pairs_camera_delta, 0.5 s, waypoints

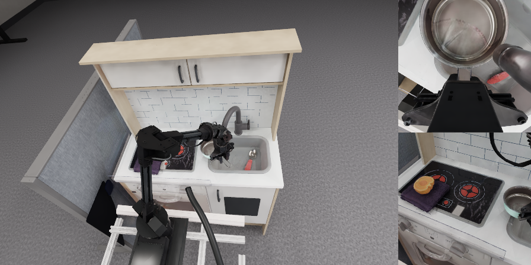R 89 97 841, 13 64 76, 85 -47 25, 19. Camera 764, -13 -64 -76

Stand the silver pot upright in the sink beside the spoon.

position x=+94 y=-11 z=+22 rotation rx=-2.1 ry=-12.1 rz=-15.8 grip=-19
